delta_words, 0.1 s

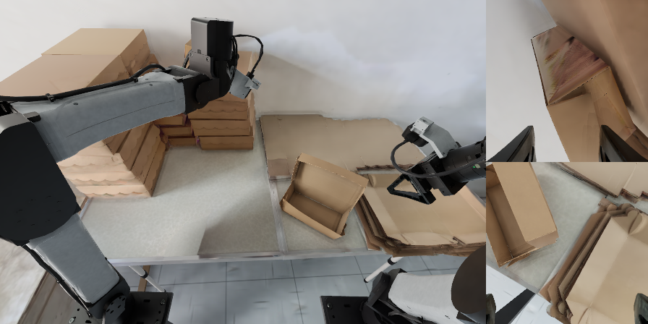R 341 361 289, -27 87 40, 84 1 54, 94. L -74 211 569, -9 15 98, -54 82 -18, 44. Camera 572, -2 72 70, 100 3 0

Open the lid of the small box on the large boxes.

R right 0 tipaway 0 close 1 L up 1 near 25 tipaway 1 ccw 2 tipright 9 close 1
